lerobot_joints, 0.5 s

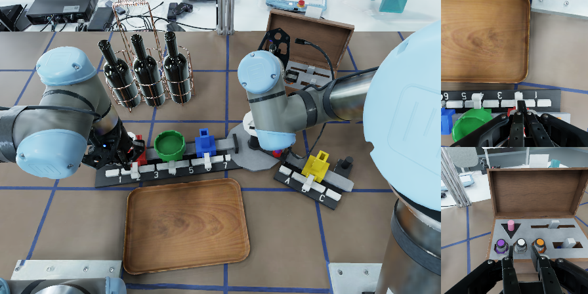R joints 112 -64 116 -185 -122 29, 612 -142 157, 72 -27 -64, -35 -94 1, 32. L joints -89 -77 -138 -55 90 173, 328 247 110, 0 0 -100, -16 99 0, 1. Camera 4 6 702, 54 1 -84, 1 -100 -1
{"right_j1.pos": 111.5, "right_j2.pos": -64.5, "right_j3.pos": 116.0, "right_j4.pos": -184.8, "right_j5.pos": -122.0, "right_j6.pos": 28.9, "right_grip.pos": 36, "left_j1.pos": -88.5, "left_j2.pos": -76.9, "left_j3.pos": -138.0, "left_j4.pos": -55.2, "left_j5.pos": 89.6, "left_j6.pos": 173.4, "left_grip.pos": 1}

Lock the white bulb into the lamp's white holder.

{"right_j1.pos": 108.2, "right_j2.pos": -58.4, "right_j3.pos": 113.4, "right_j4.pos": -189.8, "right_j5.pos": -118.9, "right_j6.pos": 26.3, "right_grip.pos": 37, "left_j1.pos": -88.5, "left_j2.pos": -76.9, "left_j3.pos": -138.0, "left_j4.pos": -55.2, "left_j5.pos": 89.6, "left_j6.pos": 173.4, "left_grip.pos": 0}
